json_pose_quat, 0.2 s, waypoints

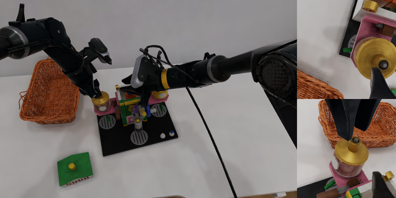R 432 17 209, 32 82 -46, 94 -23 24, 20. L 429 111 204, 11 -25 -96, -90 -43 1, 28. Camera 8 -5 695, 60 -7 -80, -11 -99 0
{"right": {"position": [0.432, 0.017, 0.209], "rotation": [0.229, -0.633, -0.575, -0.464], "gripper": 0.020}, "left": {"position": [0.429, 0.111, 0.204], "rotation": [0.078, 0.839, -0.527, 0.112], "gripper": 0.028}}

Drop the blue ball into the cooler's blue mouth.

{"left": {"position": [0.429, 0.112, 0.211], "rotation": [0.075, 0.839, -0.528, 0.113], "gripper": 0.027}}
